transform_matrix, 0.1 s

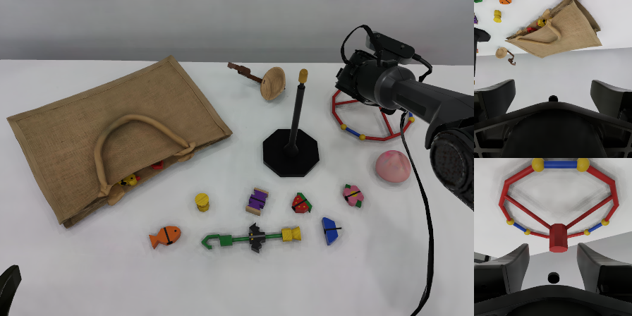R 554 -255 91, 52 -40 -76, 60 80 -1, 55. L 112 299 301, 86 -5 -51, 8 100 3, 99. Camera 4 1 698, 54 4 -84, 3 -100 -2
right matrix: -0.610 0.602 0.516 0.554 0.452 0.798 -0.398 -0.255 -0.651 -0.010 -0.759 0.091; gripper: 0.055
left matrix: -0.504 0.075 0.860 0.112 0.064 0.997 -0.049 0.299 -0.861 0.030 -0.507 0.301; gripper: 0.099

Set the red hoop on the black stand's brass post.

right matrix: -0.602 0.602 0.524 0.557 0.448 0.798 -0.402 -0.255 -0.661 -0.007 -0.751 0.094; gripper: 0.054
